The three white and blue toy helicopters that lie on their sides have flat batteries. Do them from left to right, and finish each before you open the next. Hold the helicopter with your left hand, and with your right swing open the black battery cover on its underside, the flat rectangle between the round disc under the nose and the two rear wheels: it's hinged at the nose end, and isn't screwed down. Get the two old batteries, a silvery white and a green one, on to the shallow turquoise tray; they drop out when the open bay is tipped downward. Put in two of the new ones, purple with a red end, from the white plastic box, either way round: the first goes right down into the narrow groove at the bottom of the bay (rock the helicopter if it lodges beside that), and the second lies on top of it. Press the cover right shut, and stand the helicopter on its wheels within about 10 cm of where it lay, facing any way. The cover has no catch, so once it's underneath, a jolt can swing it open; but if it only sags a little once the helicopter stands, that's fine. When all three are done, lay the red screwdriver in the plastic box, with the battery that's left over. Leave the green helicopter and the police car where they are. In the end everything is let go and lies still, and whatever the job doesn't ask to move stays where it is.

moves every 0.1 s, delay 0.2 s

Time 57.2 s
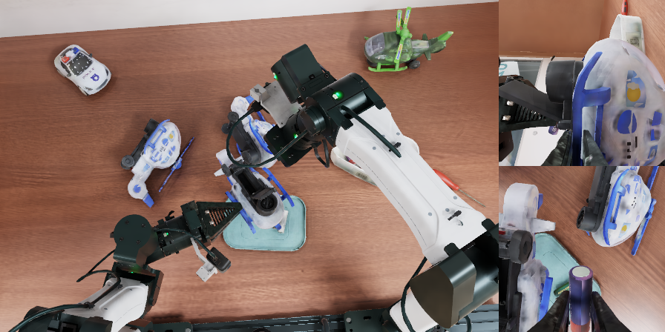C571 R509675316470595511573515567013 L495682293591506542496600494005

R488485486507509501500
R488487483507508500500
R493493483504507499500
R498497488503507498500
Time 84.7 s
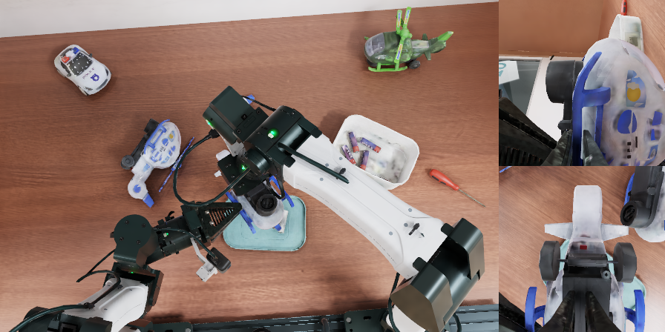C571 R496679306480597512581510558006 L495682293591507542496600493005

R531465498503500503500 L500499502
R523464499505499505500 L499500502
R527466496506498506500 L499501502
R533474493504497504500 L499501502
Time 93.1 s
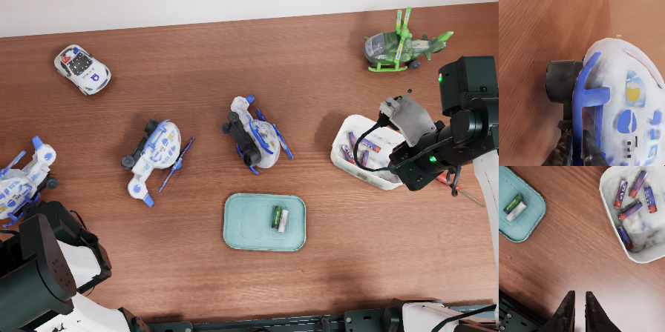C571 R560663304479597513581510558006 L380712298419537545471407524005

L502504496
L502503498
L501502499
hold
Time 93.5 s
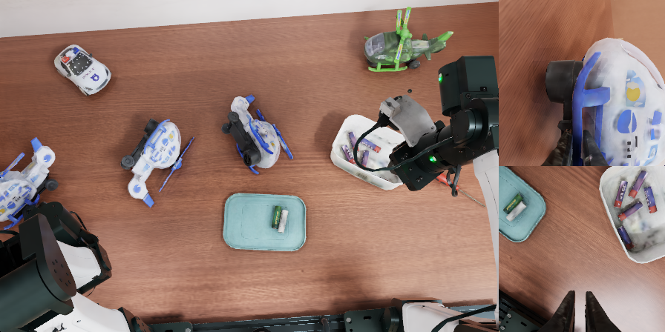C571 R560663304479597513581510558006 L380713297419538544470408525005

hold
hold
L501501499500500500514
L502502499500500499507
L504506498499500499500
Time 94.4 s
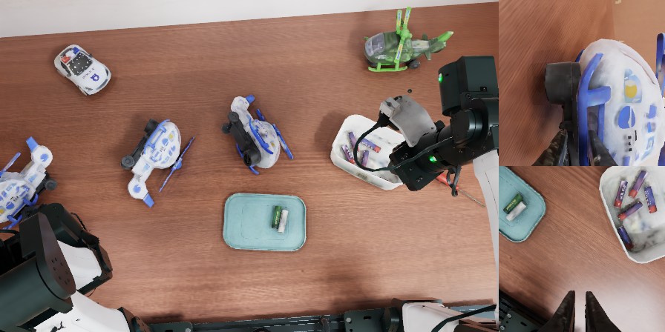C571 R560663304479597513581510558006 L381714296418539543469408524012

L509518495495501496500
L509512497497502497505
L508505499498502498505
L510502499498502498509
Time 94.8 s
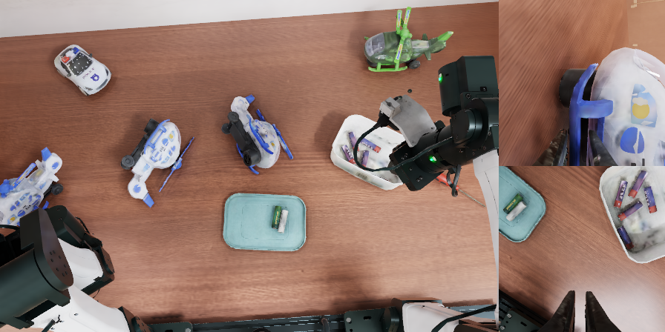C571 R560663304479597513581510558006 L382718294419542541466410527014

L512499498499502499507
L517492496500502500509
L520489494500502500506
L521477495499503501500
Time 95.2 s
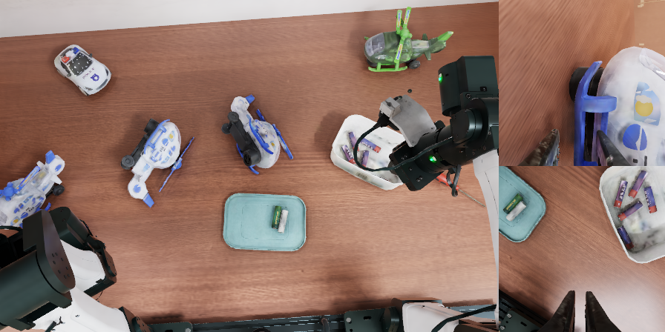C571 R560663304479597513581510558006 L385718292420544541465411529026

L520466496499503501500
L517461503498506504500
L515464509497509506500
L514479515490513506500
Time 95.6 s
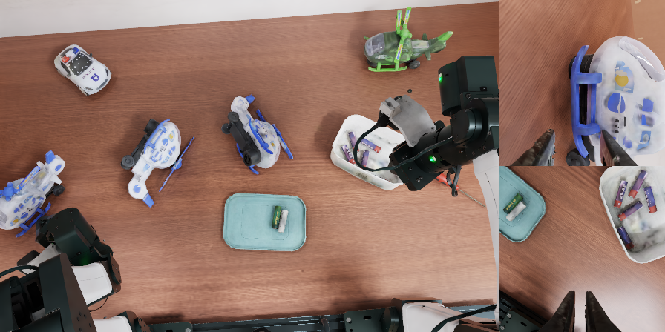C571 R560663304479597513581510558006 L391710290421546542466412532027

L512485522486517508500
L511486528485519510500
L513488529483521510500
L515490529482523510500
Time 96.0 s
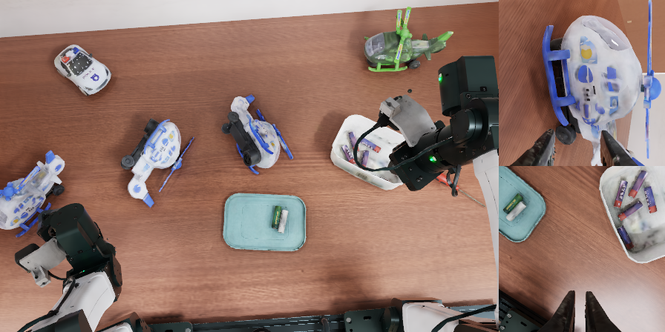C571 R560663304479597513581510558006 L395706293424546546475414545027

L516490530482524511500
L517490530482524511500
L518490530481524511500
L518491529481524511500
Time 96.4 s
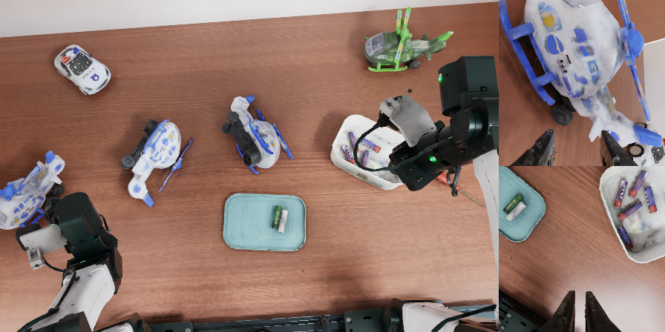C571 R560663304479597513581510558006 L399704301430549552495424565027

L519490529482524511500
L520491528482524510500
L520491528482525510500
L520491528482525511500
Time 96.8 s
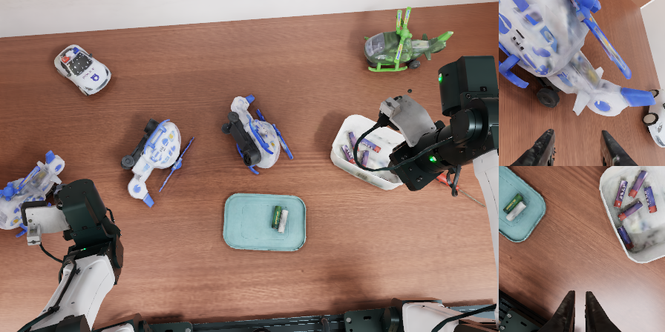C571 R560663304479597513581510558006 L403702307436553556515437577027

L521491528482525511500
L523491526482525511500
L523490525483525511500
L523490525483525511500
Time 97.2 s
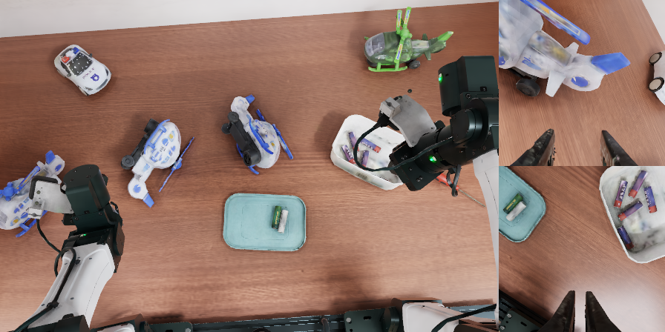C571 R560663304479597513581510558006 L408701312442557558534453581027

L523491524483525511500
L523491523484525511500
L523490522485525510500
L524490521485526510500
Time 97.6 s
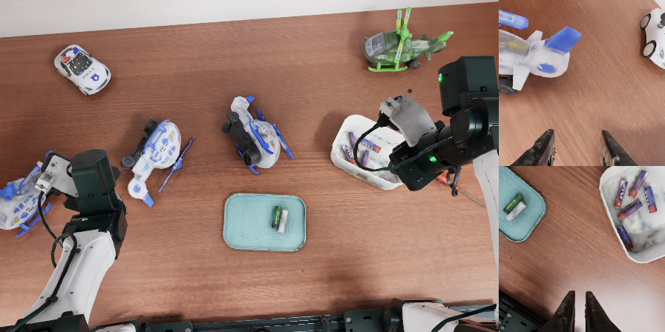C571 R560663304479597513581510558006 L413699317448562559555471579027

L525490520485526510500
L525491518485526510500
L526491517485526510500
L526491516486527510500
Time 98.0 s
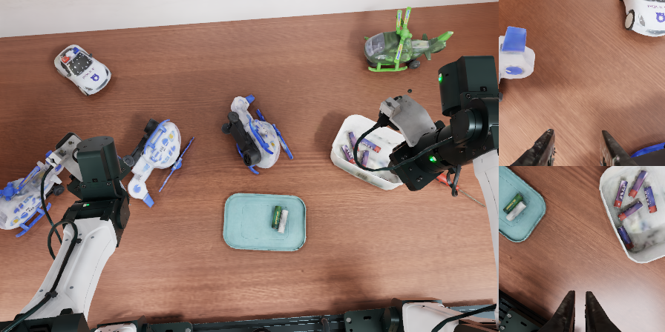C571 R560663304479597513581510558006 L419697321455568558572489568027

L526490516487527510500
L526490514487527510500
L527490513487527510500
L527490513487527510500
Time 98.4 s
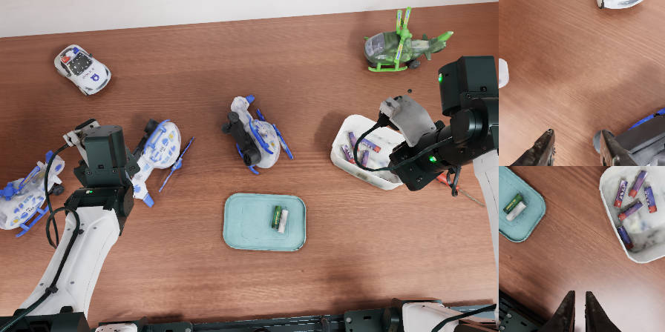C571 R560663304479597513581510558006 L424696323461573557586506551027

L527490512487527510500
L527490511487527510500
L527490511487527510500
L527490511487527509500
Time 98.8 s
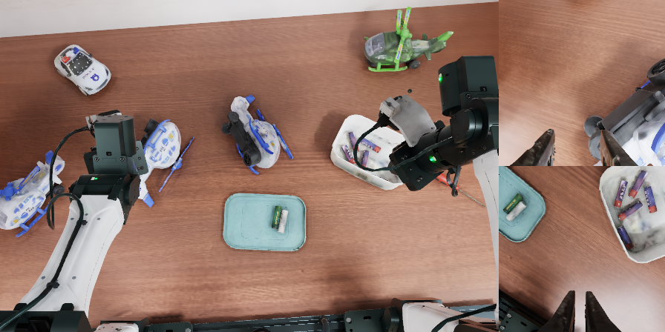C571 R560663304479597513581510558006 L431694324467578553594523525027

L527490511488527509500
L528490511488527509500
L529490510487527509500
L529490510487527509500
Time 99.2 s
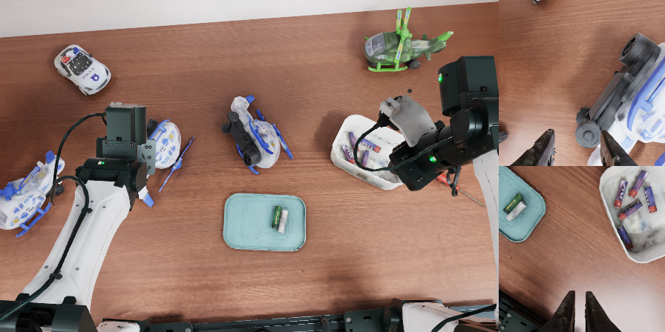C571 R560663304479597513581510558006 L436692326470582549594533503027

L528490510488527508500
L526493511488525507500
L525496511489524507500
L520498509493518504500
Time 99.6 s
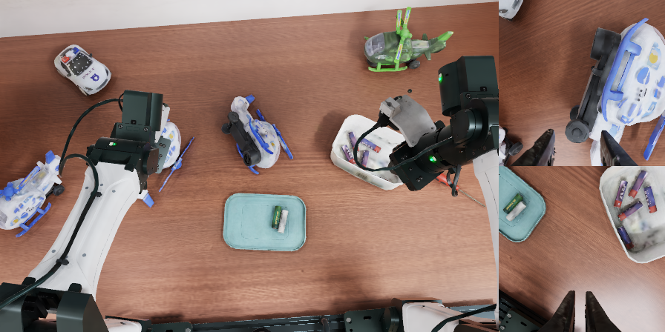C571 R560663304479597513581510558006 L443690328472586542587541474027

L514501507495513502500
L509503507497509500500
L509505508498507500500
L508505508498507499500
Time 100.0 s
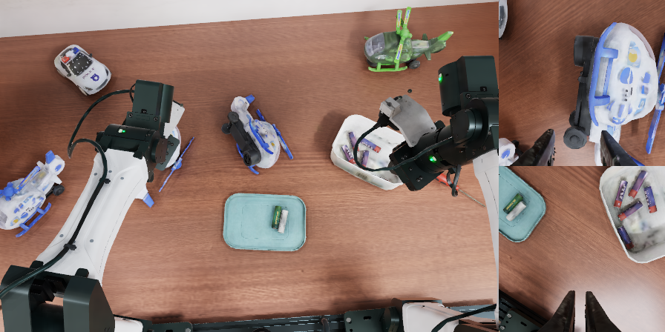C571 R560663304479597513581510558006 L445691329473587540583543464027

L507505509499506499500
L507506509499506499500
L508504508499505498500
L508503506499505498500
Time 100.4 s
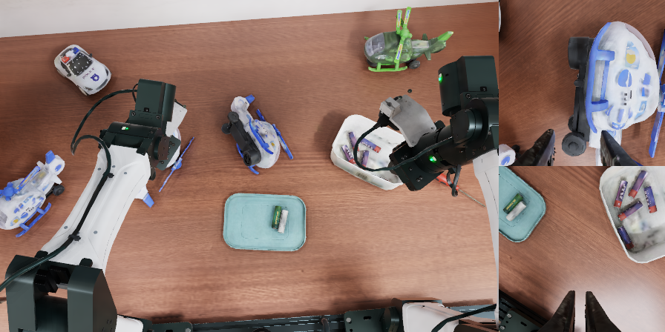C571 R560663304479597513581510558006 L445693330473588540581543461027

L508500505500504498500
L508499505500504498500
L508499504500504498500
L508499504500504498500
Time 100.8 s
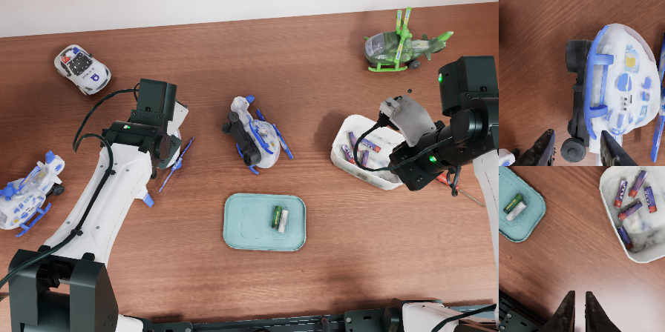C571 R560663304479597513581510558006 L445694331473588540581543460027

L506499504500503498500
L504498504
L503498503
L501498502
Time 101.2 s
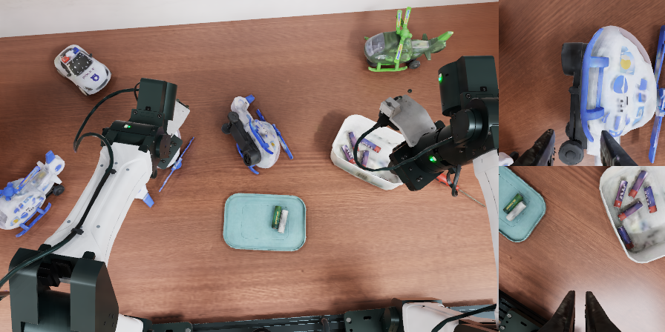C571 R560663304479597513581510558006 L447694331475588540580542458027

hold
hold
hold
hold
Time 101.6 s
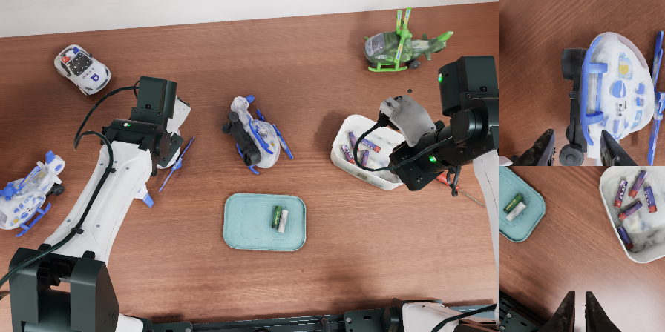C571 R560663304479597513581510558006 L447694332476588541580542458027

L498508503500501500500
L497514506
L497517504
L495520500497501501500
L494519498497501501500
L494520496497501501500
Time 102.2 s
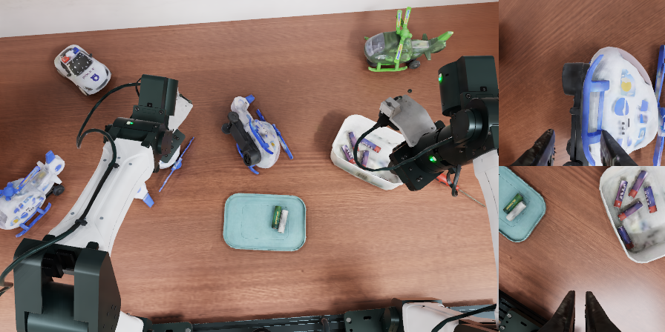C571 R560663304479597513581510558006 L447696336477587543580543457027

L494520493496501501500
L494520492495500501500
L494520493495500501500
L494520494496500501500
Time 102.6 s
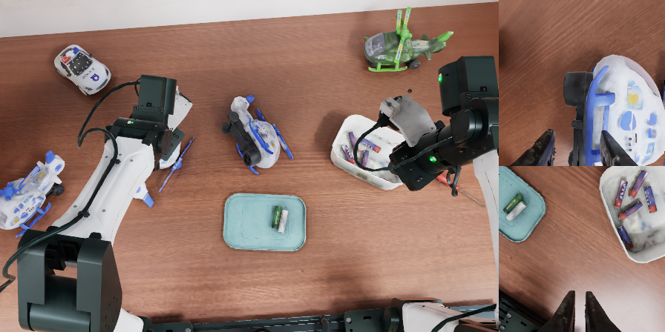C571 R560663304479597513581510558006 L447698338477587544579543457027

L494518494496500501500
L495516491496499500500
L496514490496499500500
L496512490497499500500
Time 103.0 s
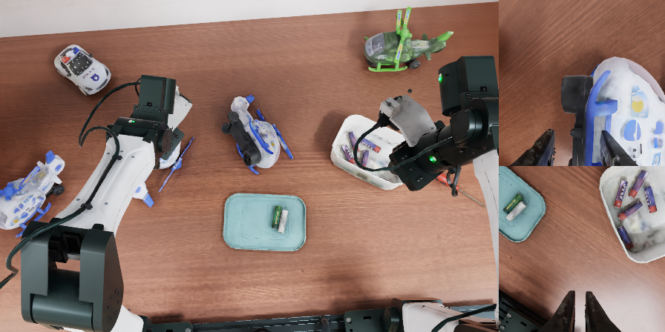C571 R560663304479597513581510558006 L446701339476587544579543456027

L496512490497499500500
L496512490496499500500
L496511490496499500500
L497508492
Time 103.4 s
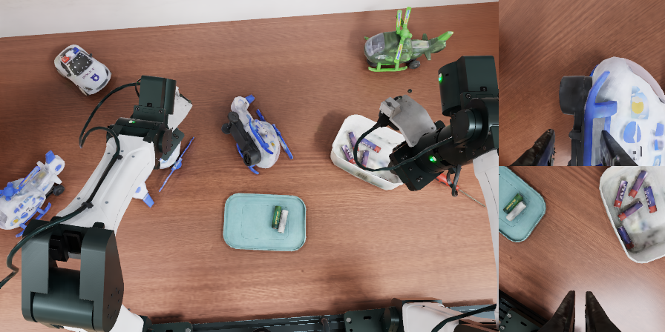C571 R560663304479597513581510558006 L446702338477587543579543456027

L498506494
L499503496
L500501498
hold
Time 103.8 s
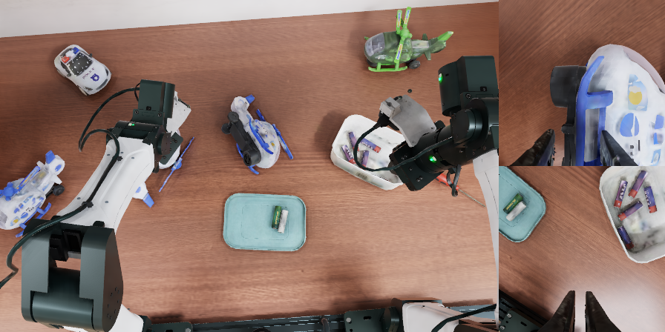C571 R560663304479597513581510558006 L445704337476588541579542455027

hold
L500501499500500500482
L500501499500500500482
L499500499500500501490
hold
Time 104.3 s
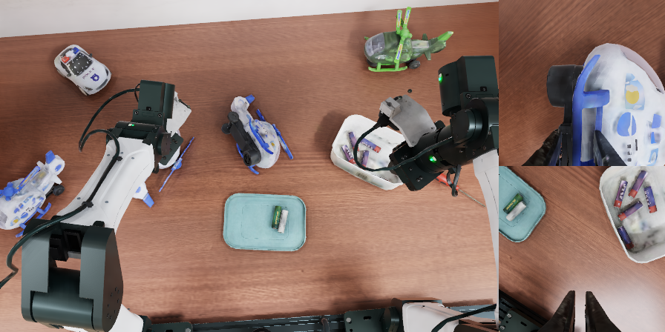C571 R560663304479597513581510558006 L445704336477588541579541455009

L499498501
hold
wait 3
L500498501501500500491
L500499501500500500491
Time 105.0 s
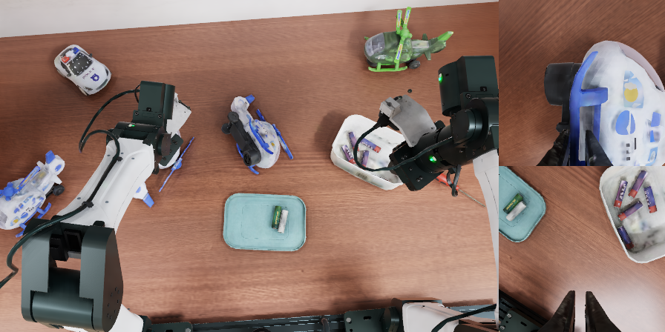C571 R560663304479597513581510558006 L445704336477588541579542455007

L500499500500500500494
L500499501500500500494
L500499501500500500494
L503486499502501500494
L505474498503503501494
L512464494507506502494
L518455493513510504494
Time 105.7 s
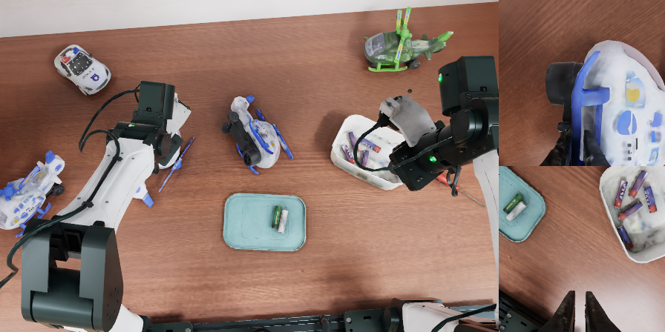C571 R560663304479597513581510558006 L445703334476589539579541454006

L526453491518514505494
L528457486520516507494
L527463483520516508494
L526465482520516508494
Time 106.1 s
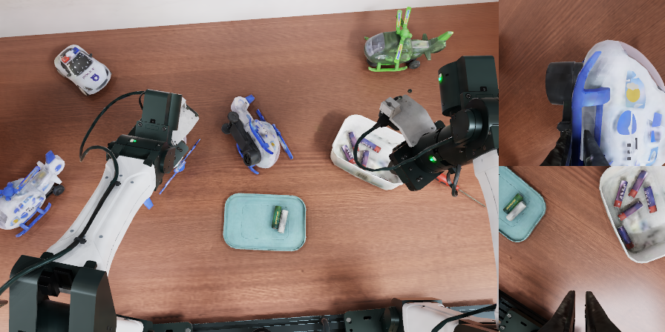C571 R560663304479597513581510558006 L452693331480582553572550451006

L526466483520516508494
L526466483520516509494
L527468482520516509494
L527470481520516509494
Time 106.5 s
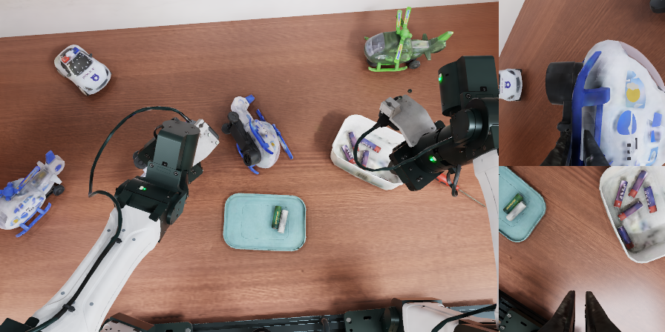C571 R560663304479597513581510558006 L462685324487569572559563450006

L528473481520515509494
L529476480519515510494
L530481480519515510494
L530484480519515510494
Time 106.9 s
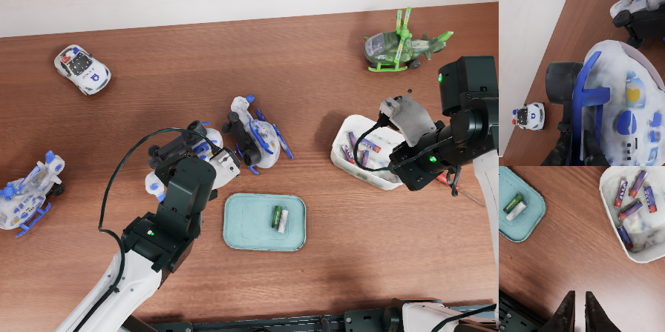C571 R560663304479597513581510558006 L473679318498552585545577454006

L531487479518515510494
L531491478518515511494
L532493478518515511494
L531495478518515511494
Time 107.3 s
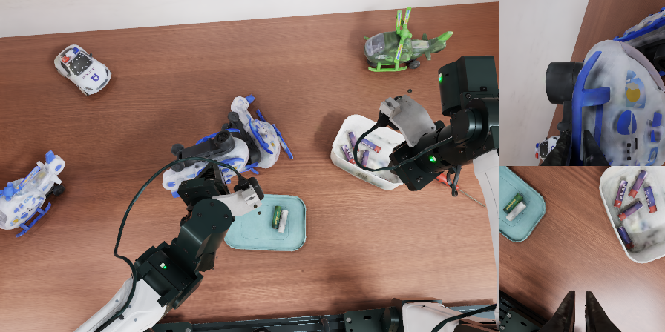C571 R560663304479597513581510558006 L487677310515534593529589464006

L531499478517515511494
L532505477517515513494
L534512477515516514494
L534516478514516515494
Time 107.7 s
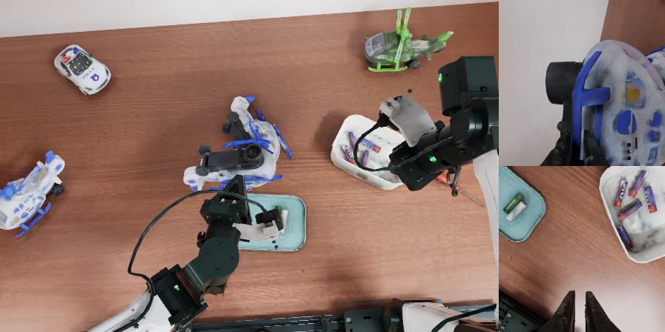C571 R560663304479597513581510558006 L499677302530516594518596478006

L523511486510511513494
R485501501500494499540 L522513488509511512494
R470502502499489499540 L524511488510512509495
R462503502499486499518 L528515486509514510494
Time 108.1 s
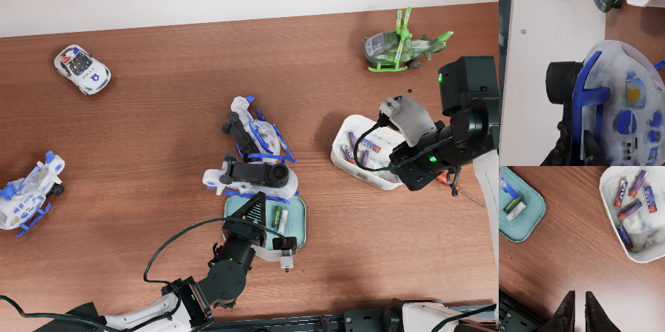C571 R559663304479597512581510558027 L505682299538511592506599486006

R460502503499486498500 L521513488505511509494
R459502504500486498500 L513503492504508505494
R460501504501486498500 L508494495503505500495
R460502504501486498500 L507492496503504499495
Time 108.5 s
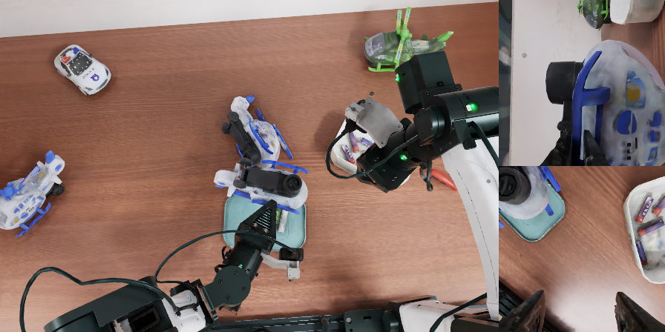C571 R546665304479598505569511572045 L510688296545510589495599491006

R458502505502486498500 L506493496502504499495
R458502505502486499500 L506493496502504498495
R457504504502486499500 L505493496502503498495
R456504504502485499500 L504494497502502498495
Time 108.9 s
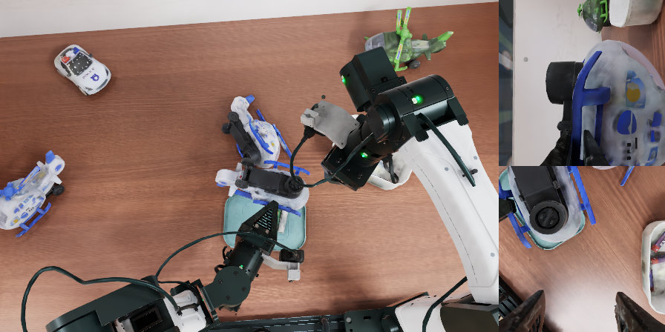C571 R533666305480598501555511583045 L511687296547510588495600492006

R456504503502485499500 L502497499
R459506502502486499500
R465507502502487499500
R470506502503488499500
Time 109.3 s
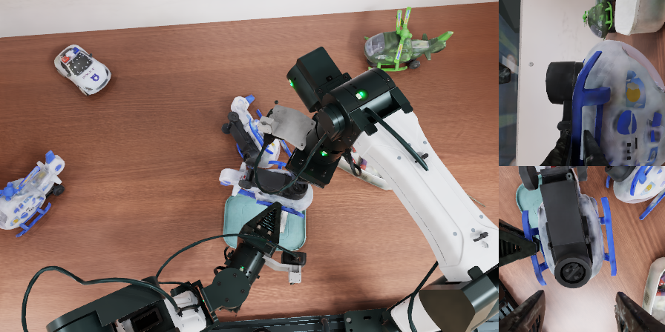C571 R519668305481598497542510590045 L512686295549508587496600493006

R474505502503490500500
R482503502503493500500
R487505502502495500500
R489507502502495500500
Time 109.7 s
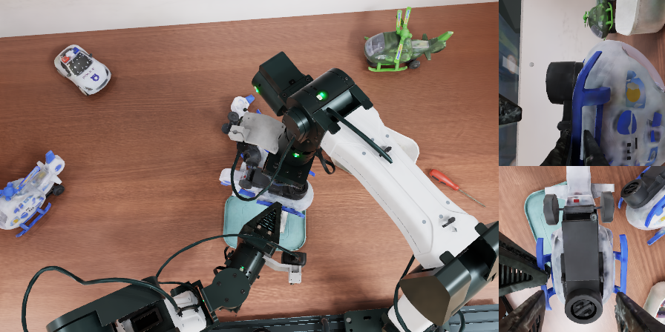C571 R511671305483598496533510594045 L512686295549507587496600494006

R489509502502495501500
R490510500502496500500
R493512498501496499500
R494514495499496498500
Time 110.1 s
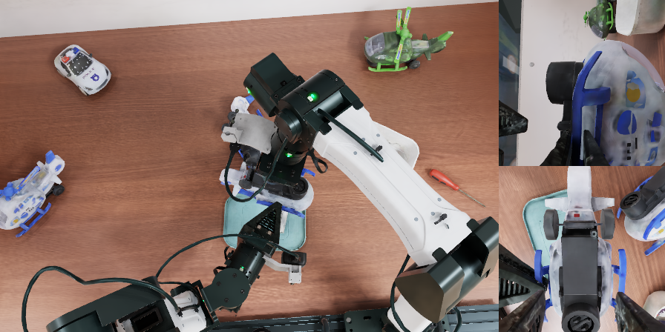C571 R509672307481598498531508595045 L512686295549507587496600494006

R494515496499496498500
R495514496499496498500
R497512496499497498500
R498510496499497498500
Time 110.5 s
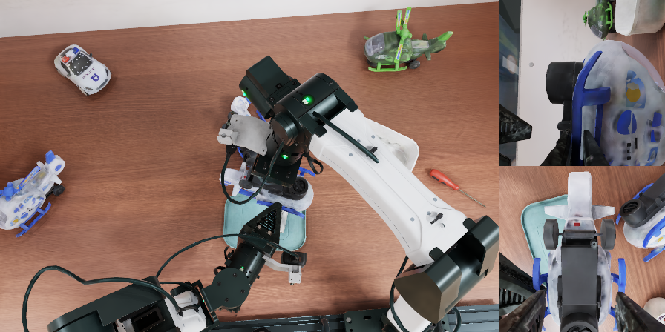C571 R508673307481598498529507595045 L512686295549508587496600494006

R498509497
R498508497
R498508497
R498507497
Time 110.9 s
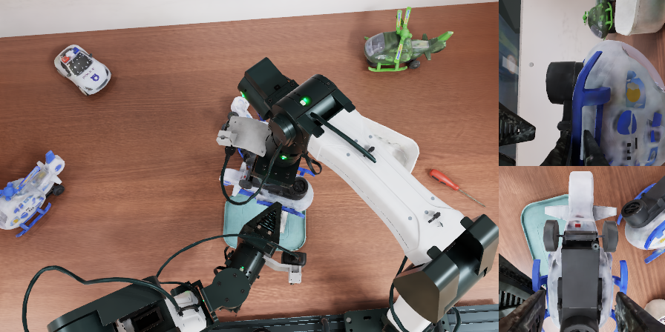C571 R507674307482598498528508596045 L512686295549508587496600494006

R499504498
R500502499
hold
hold
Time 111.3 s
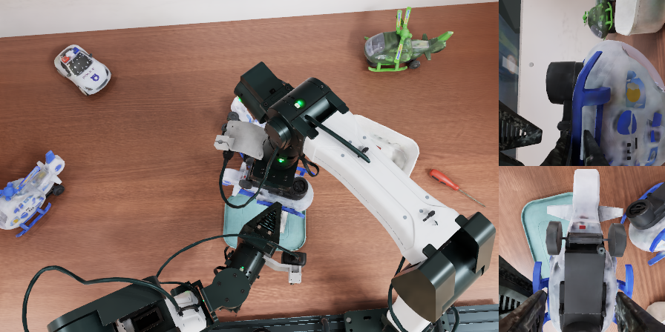C571 R507676306483598497527508596045 L512686295549508587496600494006

hold
R498508501500501502500
R496515501500502503500
R497517499499503503500
R497513498499503503500
R497507497499503503500
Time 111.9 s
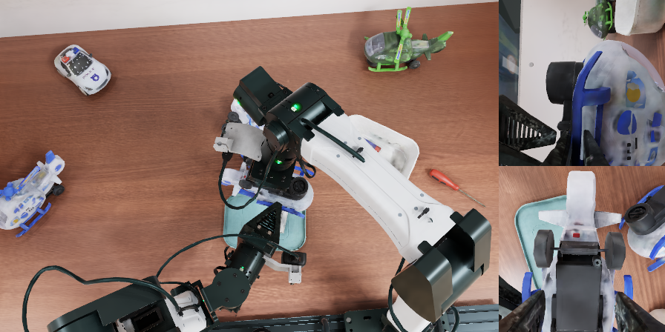C571 R506683307482598498527507596045 L512686295549508587496600494006

R497502496499503503500
R497498496499502503500
R497494497499502503500
R497493497499502503495
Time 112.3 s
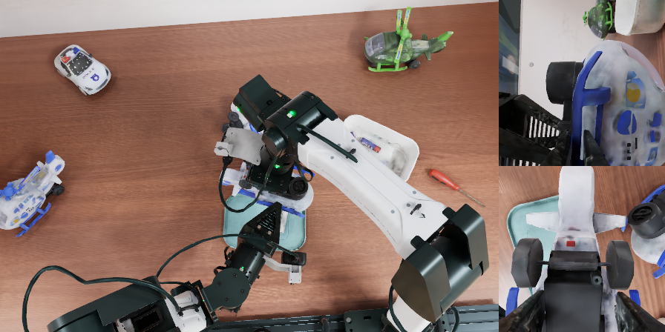C571 R506686307482598498527507596045 L512686295549508587496600494006

R497493497499502503495
R497493498499502503495
R497493498499502503495
R498493499500502503495
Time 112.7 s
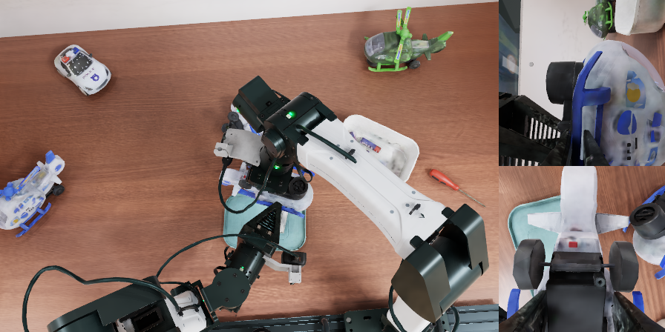C571 R506686307482598497528508596040 L512686295549508587496600494006

R498493499500501502495
R499493500501501502495
R499494500501500502495
R500494500501500502495
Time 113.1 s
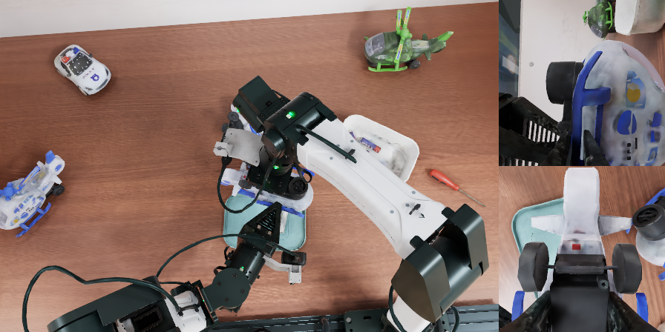C571 R505686306481598496529509595033 L512686295549508587496600494006

R500494500501500501495
R499495500501500501508
R499494500501500502500
R499493501
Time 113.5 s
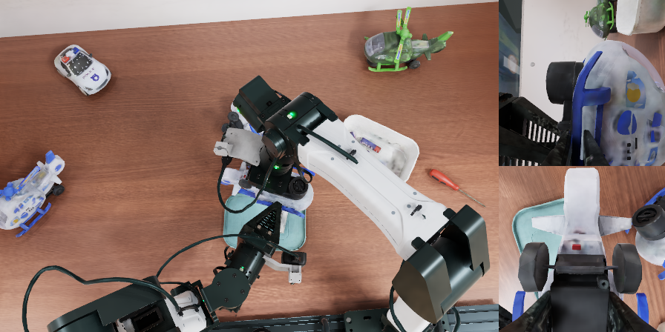C571 R505685306481598497529509595033 L512685295549507587496600494006

R500489501501500504500
R500486501502500506500
R502480500503500509500
R504476498503500511500 L499503499
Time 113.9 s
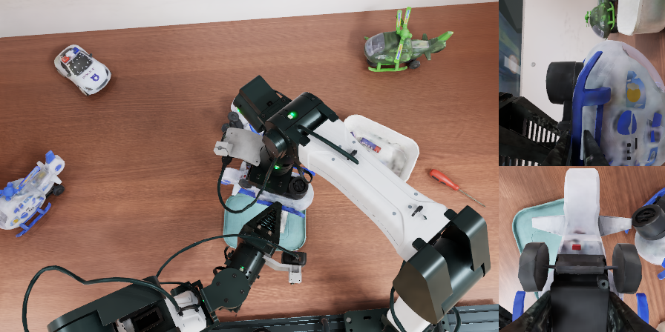C571 R505683307478598498529508595033 L512685295549506587497600495006

R508480497502500511500 L499503499
R510485497501500510500 L499503499
R510489497501500508500 L499503500
R509490497501500507500 L498504500
